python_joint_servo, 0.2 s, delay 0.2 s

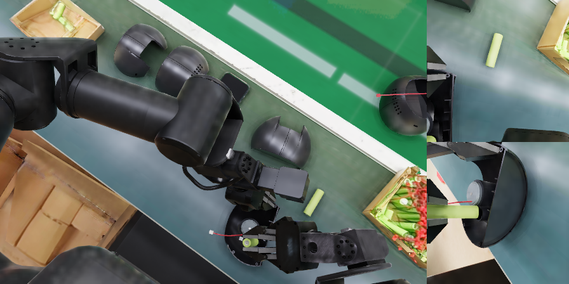R joints -14 -52 48 -130 -174 -18 -75, 196 -62 117, -38 56 -74, -82 -58 -2, 17. L joints -43 34 -72 -120 59 66 8, 283 -43 65, 8 -52 -85, -95 -29 9, 6. Camera 169 10 833, 19 14 -97, 58 -82 0
right.servo_j([-0.243, -0.900, 0.833, -2.276, -3.044, -0.322, -1.303])
right.gripper.move(0.017)
left.servo_j([-0.748, 0.597, -1.257, -2.089, 1.022, 1.156, 0.139])
left.gripper.move(0.006)

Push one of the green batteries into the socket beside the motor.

right.servo_j([-0.161, -0.866, 0.721, -2.140, -3.130, -0.150, -1.344])
right.gripper.move(0.000)
left.gripper.move(0.000)
